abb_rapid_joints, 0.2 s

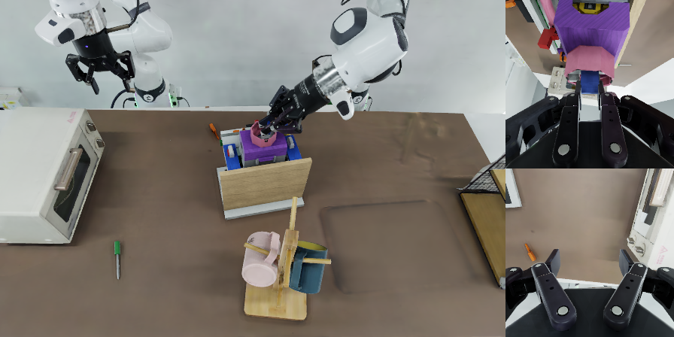R joints 8 -28 -2 -121 -1 94 2, 402 -366 344, 0 0 -100, 12 -99 0, 72. L joints -27 -6 -7 -116 -51 126 -105, 492 18 311, 5 -71 -70, 98 17 -11, 22. Camera 1031 -35 884, -58 3 -81, 1 100 2
T_ROB_R: MoveAbsJ [8.3,-28.1,-2.2,-121.4,-0.9,94.3,1.8], vmax, fine, tool0;
T_ROB_R: g_MoveTo 71.7;
T_ROB_L: MoveAbsJ [-26.7,-5.7,-7.4,-115.8,-51.0,126.0,-104.8], vmax, fine, tool0;
T_ROB_L: g_MoveTo 21.8;

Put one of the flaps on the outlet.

T_ROB_R: g_MoveTo 72.3;
T_ROB_L: MoveAbsJ [-26.9,-7.9,-8.2,-118.9,-51.3,129.9,-102.7], vmax, fine, tool0;
T_ROB_L: g_MoveTo 0.1;
